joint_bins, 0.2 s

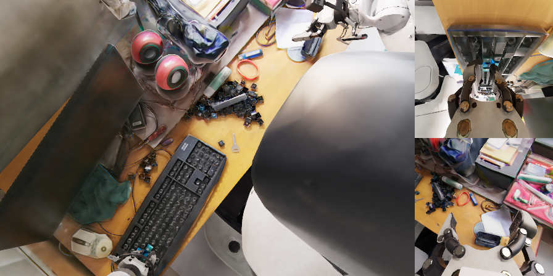R joints -130 -69 149 -121 -31 -50 48, 256 -455 167, 77 29 -57, 36 -93 1, 120. L joints -37 -65 104 -115 -153 -1 -18, 247 330 40, 0 -25 -97, 100 4 -1, 16. Camera 202 71 1008, 8 -13 -99, -83 -55 0

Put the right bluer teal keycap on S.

128 128 128 128 128 128 128 255 117 127 133 121 130 129 126 75
